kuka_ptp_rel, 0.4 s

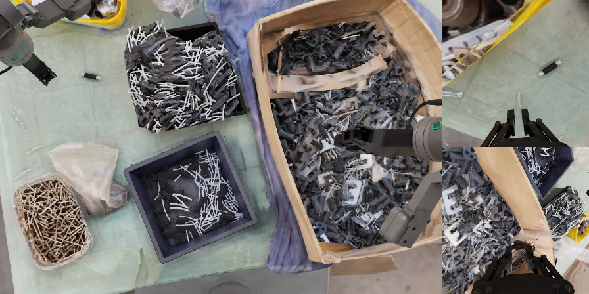R joints 64 75 -92 -117 -33 -30 29, 311 -151 179, 10 57 -82, 14 81 58, 19. L joints -60 50 86 -70 -37 59 -36, 439 350 42, 1 -1 -100, -68 -74 0, 11. Camera 163 29 1059, 15 1 -99, 4 -100 0

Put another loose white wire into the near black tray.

R: GRIP(20.4)
L: PTP_REL {A1 2.46, A2 -2.62, A3 0.04, A4 4.50, A5 -0.07, A6 -3.01, A7 1.14}
L: GRIP(10.4)
